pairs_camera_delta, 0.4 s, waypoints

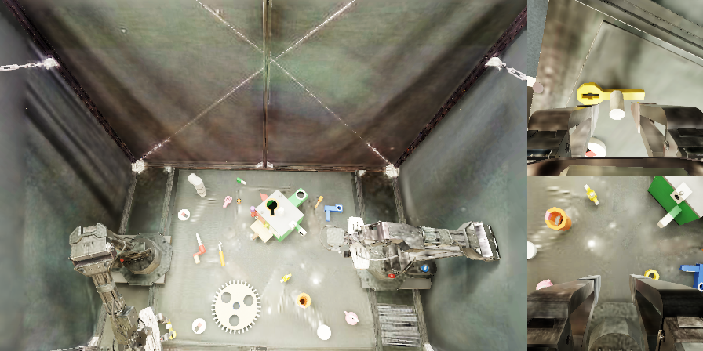R 255 240 970, -29 42 86, 2 -89 45, 27. L -347 553 1086, 24 34 91, -39 -82 41, 32. Camera 1250, 1 -44 -90

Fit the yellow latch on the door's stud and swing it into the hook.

R: position x=+0 y=+0 z=+0 rotation rx=+0.0 ry=-0.1 rz=+0.0 grip=+1 | L: position x=+0 y=-1 z=+0 grip=-32
